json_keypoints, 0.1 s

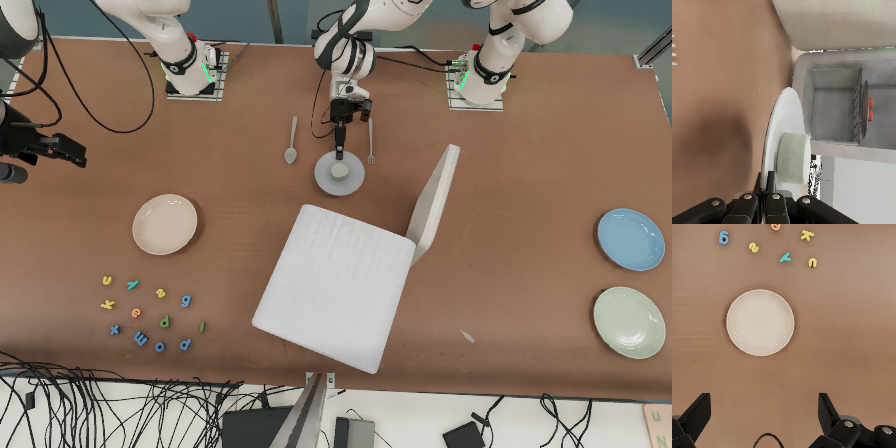R 566 -520 432, -9 -9 -99, 1 -100 8, 89. L 324 29 71, 95 -2 -30, 30 0 95, 5. Camera 873 36 1030, -32 -1 -95, -4 100 0
{"right": {"points": [576.3, -509.6, 551.3, 565.3, -465.7, 427.6, 566.1, -573.9, 436.8]}, "left": {"points": [209.6, 31.5, 107.3, 327.8, 29.1, 83.2, 320.3, 29.1, 59.3]}}

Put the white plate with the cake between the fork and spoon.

{"left": {"points": [169.5, 33.4, 106.6, 286.9, 33.6, 80.1, 280.9, 33.7, 61.0]}}
